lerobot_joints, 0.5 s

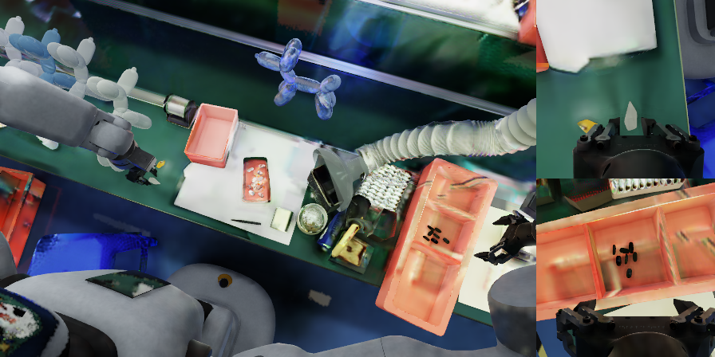R joints -125 -41 22 49 67 21 -63, 437 -671 150, 4 10 -99, 94 -35 0, 100. L joints 127 61 -40 -114 -60 19 17, 339 253 15, -1 -1 -100, -99 15 0, 29. Camera 144 -198 966, 31 11 -94, 33 -95 0
{"right_j1.pos": -124.6, "right_j2.pos": -41.1, "right_j3.pos": 21.7, "right_j4.pos": 48.6, "right_j5.pos": 67.3, "right_j6.pos": 21.4, "right_j7.pos": -63.4, "right_grip.pos": 99, "left_j1.pos": 126.6, "left_j2.pos": 60.8, "left_j3.pos": -40.0, "left_j4.pos": -114.3, "left_j5.pos": -59.8, "left_j6.pos": 19.2, "left_j7.pos": 16.7, "left_grip.pos": 29}

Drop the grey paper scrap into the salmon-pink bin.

{"right_j1.pos": -124.6, "right_j2.pos": -41.1, "right_j3.pos": 21.7, "right_j4.pos": 48.6, "right_j5.pos": 67.3, "right_j6.pos": 21.4, "right_j7.pos": -63.4, "right_grip.pos": 100, "left_j1.pos": 127.6, "left_j2.pos": 60.9, "left_j3.pos": -40.0, "left_j4.pos": -113.7, "left_j5.pos": -59.8, "left_j6.pos": 19.0, "left_j7.pos": 16.3, "left_grip.pos": 23}
